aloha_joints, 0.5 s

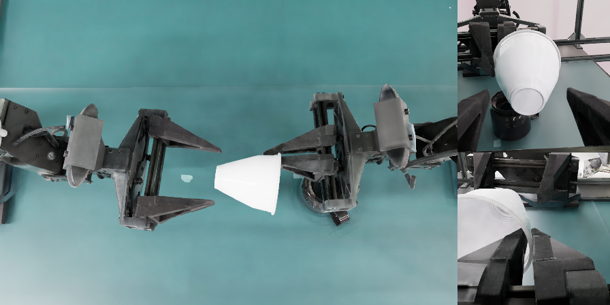R joints 0 2 60 -4 -62 3, -17 -51 179, -7 100 1, 100 7 1, 1. L joints -5 6 56 2 -65 -1, -44 31 189, -11 -99 7, -99 11 1, 62. Camera -178 -5 802, 26 2 -97, 1 -100 -1
[-0.084, 0.098, 0.970, 0.037, -1.140, -0.025, 0.91, 0.009, 0.037, 1.046, -0.077, -1.086, 0.048, 0.02]

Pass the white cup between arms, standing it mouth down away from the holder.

[-0.089, 0.136, 0.902, 0.028, -1.109, -0.013, 0.91, 0.009, 0.037, 1.046, -0.077, -1.086, 0.048, 0.00]
